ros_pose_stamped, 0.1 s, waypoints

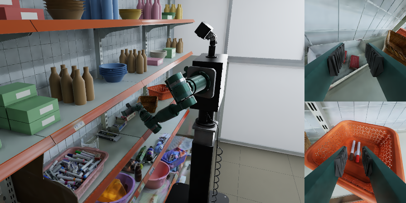R 458 -749 133, 81 -10 -58, -12 -99 -1, 28. L 594 -111 81, 67 -63 -41, -56 -78 29, 36. Camera -225 1396 779, 35 -87 -34, -93 -37 0
right_pose: {position: {x: 0.4580, y: -0.7494, z: 0.1334}, orientation: {x: 0.886, y: -0.056, z: 0.459, w: 0.025}}
right_gripper: {position: 0.0279}
left_pose: {position: {x: 0.5943, y: -0.1106, z: 0.0806}, orientation: {x: 0.819, y: -0.181, z: 0.468, w: 0.278}}
left_gripper: {position: 0.0360}

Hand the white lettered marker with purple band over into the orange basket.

right_pose: {position: {x: 0.4586, y: -0.7497, z: 0.1333}, orientation: {x: 0.887, y: -0.058, z: 0.458, w: 0.026}}
right_gripper: {position: 0.0281}
left_pose: {position: {x: 0.5859, y: -0.1031, z: 0.0856}, orientation: {x: 0.813, y: -0.180, z: 0.484, w: 0.269}}
left_gripper: {position: 0.0348}
